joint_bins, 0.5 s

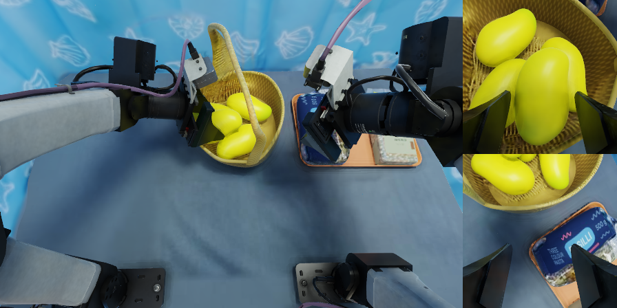R joints -1 65 51 -42 -34 -50, 274 -162 163, 48 55 -69, 83 -55 14, 69. L joints -12 98 52 -5 55 34, 330 27 86, 18 -87 -45, -94 -29 18, 75. Camera 50 1 558, 39 -2 -92, -3 -100 1

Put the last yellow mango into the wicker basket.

128 128 128 128 128 128 206 128 128 128 129 128 128 223
